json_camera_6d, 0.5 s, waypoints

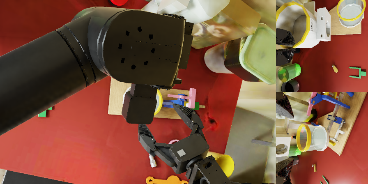R 43 43 741, -48 -66 57, -88 34 -34, 92. L -41 -123 642, -33 -25 91, -93 -10 -36, 4. Camera 868, 37 -1 -93
{"right": {"position": [0.043, 0.043, 0.741], "rotation": [-0.032, 0.667, 0.744, -0.877, 0.339, -0.342], "gripper": 0.092}, "left": {"position": [-0.041, -0.123, 0.642], "rotation": [-0.183, 0.963, 0.195, -0.926, -0.102, -0.364], "gripper": 0.004}}

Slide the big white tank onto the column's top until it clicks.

{"right": {"position": [0.043, 0.043, 0.741], "rotation": [-0.033, 0.667, 0.745, -0.876, 0.339, -0.343], "gripper": 0.092}, "left": {"position": [-0.037, -0.122, 0.644], "rotation": [-0.182, 0.964, 0.193, -0.926, -0.102, -0.363], "gripper": 0.000}}
